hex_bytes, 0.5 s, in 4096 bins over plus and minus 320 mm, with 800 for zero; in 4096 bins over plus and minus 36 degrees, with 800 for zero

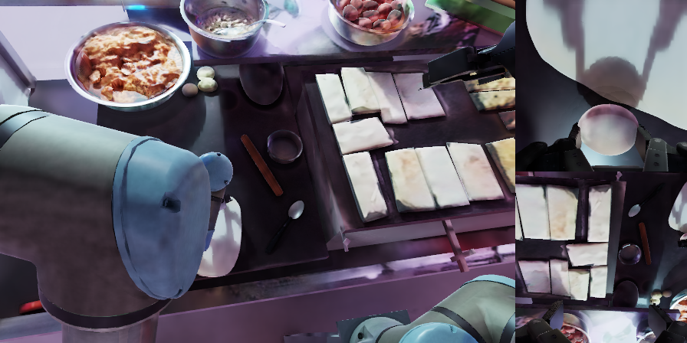R 316 343 338, -8 89 45, -98 0 -18, 88. L -93 842 394, -18 91 37, -90 0 -43, 59. Camera 1056, 7 89 45, 100 -8 0

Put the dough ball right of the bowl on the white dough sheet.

8008008008008008000009A47B075C8498058AD531
